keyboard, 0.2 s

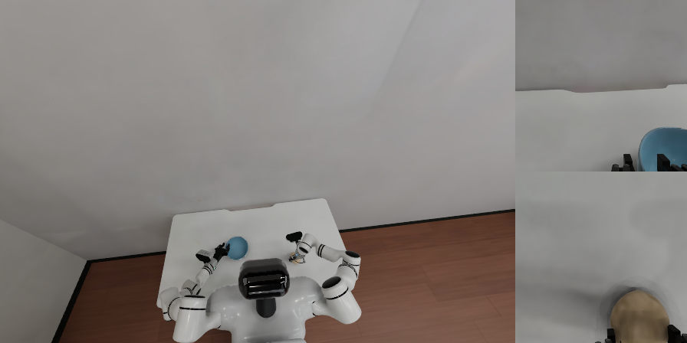R 203 1308 397, -3 100 9, 96 0 28, 59. L -246 1269 469, 36 43 83, 93 -19 -31, 31. Camera 1349, -2 76 65, 100 3 0

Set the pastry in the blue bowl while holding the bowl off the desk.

R> f7 L> d1 f5 w3 x5
